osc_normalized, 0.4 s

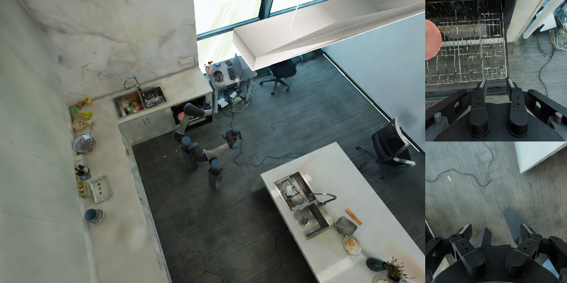R 327 -255 699, 0 -2 -100, -67 -74 2, 85. L 685 490 316, 12 20 -97, 87 -50 0, 35. Camera -727 -806 2987, 35 29 -89, 64 -77 0

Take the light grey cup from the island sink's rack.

[0.000, 0.000, 0.000, 0.000, 0.000, 0.000, -1.00, 0.055, -0.562, 0.413, -0.283, -0.180, 0.104, 0.17]
